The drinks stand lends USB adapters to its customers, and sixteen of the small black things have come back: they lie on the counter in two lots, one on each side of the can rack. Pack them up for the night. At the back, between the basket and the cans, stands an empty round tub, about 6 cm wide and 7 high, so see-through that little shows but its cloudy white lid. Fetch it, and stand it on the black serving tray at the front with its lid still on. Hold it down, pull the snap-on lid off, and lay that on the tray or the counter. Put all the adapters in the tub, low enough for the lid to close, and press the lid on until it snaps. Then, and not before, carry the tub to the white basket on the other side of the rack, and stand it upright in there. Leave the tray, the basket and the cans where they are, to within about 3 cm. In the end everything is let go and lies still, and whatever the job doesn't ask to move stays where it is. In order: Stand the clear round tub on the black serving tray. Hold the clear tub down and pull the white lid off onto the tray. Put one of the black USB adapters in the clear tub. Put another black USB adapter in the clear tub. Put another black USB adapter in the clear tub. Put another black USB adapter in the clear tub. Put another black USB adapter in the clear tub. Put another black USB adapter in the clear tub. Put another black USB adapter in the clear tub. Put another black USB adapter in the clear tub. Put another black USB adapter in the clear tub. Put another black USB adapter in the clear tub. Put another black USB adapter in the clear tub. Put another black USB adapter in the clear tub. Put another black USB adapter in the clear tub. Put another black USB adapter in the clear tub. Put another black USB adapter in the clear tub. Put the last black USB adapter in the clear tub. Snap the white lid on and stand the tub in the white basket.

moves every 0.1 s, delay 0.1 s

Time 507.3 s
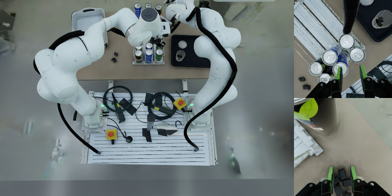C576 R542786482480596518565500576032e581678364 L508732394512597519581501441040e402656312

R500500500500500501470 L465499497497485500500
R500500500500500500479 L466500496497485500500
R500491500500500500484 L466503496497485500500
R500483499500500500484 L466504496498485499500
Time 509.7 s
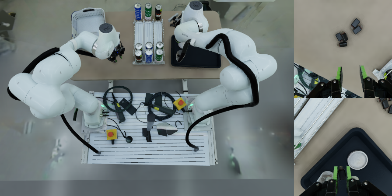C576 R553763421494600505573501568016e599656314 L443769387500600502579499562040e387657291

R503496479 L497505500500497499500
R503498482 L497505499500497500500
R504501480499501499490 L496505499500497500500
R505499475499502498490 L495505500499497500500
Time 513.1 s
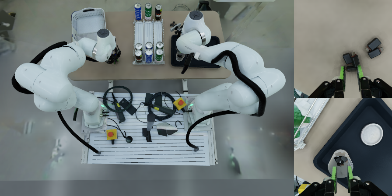C576 R556762404499600501580500560021e604656301 L435786391500600500571500570028e392655302

R497502536499516499500 L503471500500501500490
R497501537500516500500 L506467499500502500490
R498501535500516500500 L513468499501504500490
R498502534500516500500 L517470499501505499490
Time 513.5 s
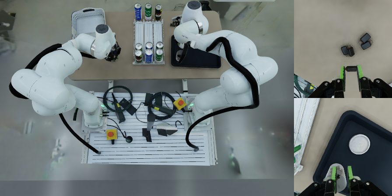C576 R555762418500600500592500539021e598656314 L437775392501600501573499568028e390656296

R496503535500517500500 L519471499501506498490
R497504535500517499500 L518471499501506498490
R498505535500516499500 L518471499502506499490
R498504535500516499500 L518471499502506499490
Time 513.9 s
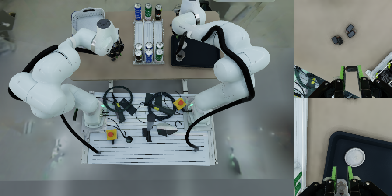C576 R554763433500600500599500514021e593657326 L445763392503600504579495562028e388656292

R498503535500516500500 L519471500501505499490
R498503535499516500500 L520472500501505499490
R498504535499516500500 L523474500501506499490
R497504535499516500500 L525477500501506499490
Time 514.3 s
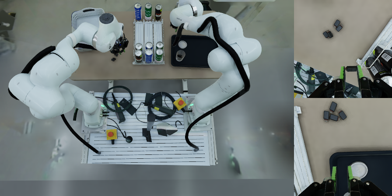C576 R552765447500600500599500490021e589661339 L453751393505600506583492555028e387657291

R497504534500516500500 L527480501501506499490
R497504534500516500500 L529482500501506499490
R498503529500514500500 L531485500501505499490
R498502524499511500500 L531487501501505499490
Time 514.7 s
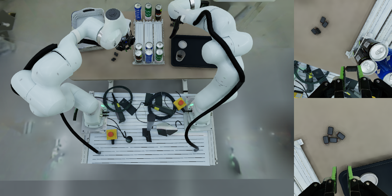C576 R551768461500600501594500467021e586667351 L465743393507599508588489547028e389656293

R498501518499509500500 L533491501501505499490
R498501517499508500500 L534493500501506498490
R499502514500507500500 L534496501501506498490
R499501512500505500500 L534498502501506499490
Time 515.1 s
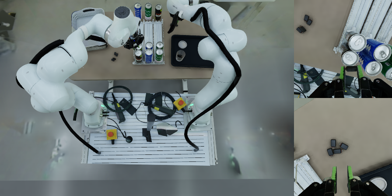C576 R550769469500600500589500454021e583672358 L479739394510599510591487539028e393655299

R499500510500505500500 L535500502502505499490
R499500511500505500500 L535500502502505499490
R499501511499505500500 L534500502502505499490
R499502510499505500500 L534499502502506499490
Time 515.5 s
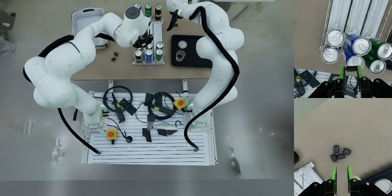C576 R550769473500600500585500448021e582675361 L493739394513598511594484531028e398655306

R499500506 L535499503502506499490
R500499502 L534500502502505499490
L534499502502505499490
L534500502502505499490
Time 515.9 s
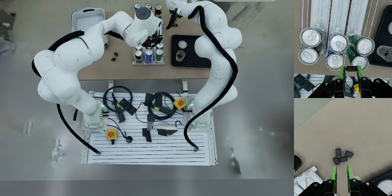C576 R550770476500600500583500445021e582677363 L508739395516598513596481522028e405656313

L534500502502505499490
L534500503502506499490
L535502502502506499490
L534503502502505499490
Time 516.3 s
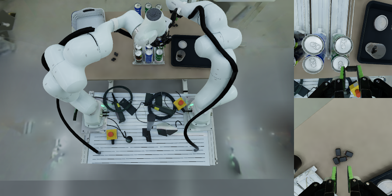C576 R550770475500600500583500445021e582677363 L522740396519597514597479513028e411658320

L534507502502505499490
L533510503502505499490
L532514503502506499490
L530516503502506499490
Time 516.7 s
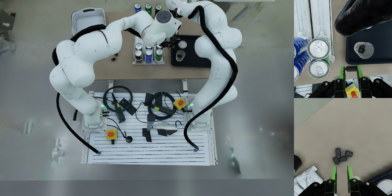C576 R550769475500600500583500445021e582677363 L536743397522596515597477505028e419662328

L528519502502505499490
L527521502502505498490
L523521502502505498490
L517519502502505499490
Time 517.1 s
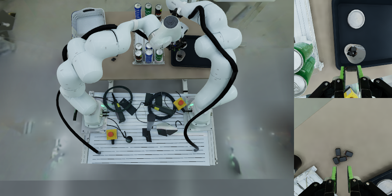C576 R550769475500600500583500445021e582677363 L548752397526595515597475496028e426667334

L512515502501503500490
L507507501
L506506502501502500490
L505507502
